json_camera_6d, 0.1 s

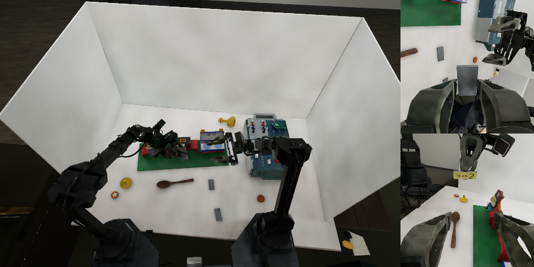R 46 79 984, -99 13 -2, -12 -87 48, 66. L -76 83 930, 75 41 51, 66 -51 -56, 27. Camera 1059, 1 -57 -82
{"right": {"position": [0.046, 0.079, 0.984], "rotation": [-0.050, -0.478, -0.877, -0.125, -0.868, 0.481], "gripper": 0.066}, "left": {"position": [-0.076, 0.083, 0.930], "rotation": [-0.030, -0.757, 0.653, 0.658, -0.507, -0.557], "gripper": 0.027}}

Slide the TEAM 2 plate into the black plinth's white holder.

{"right": {"position": [0.047, 0.079, 0.984], "rotation": [-0.050, -0.478, -0.877, -0.124, -0.868, 0.481], "gripper": 0.066}, "left": {"position": [-0.076, 0.072, 0.925], "rotation": [-0.035, -0.777, 0.628, 0.647, -0.497, -0.579], "gripper": 0.000}}
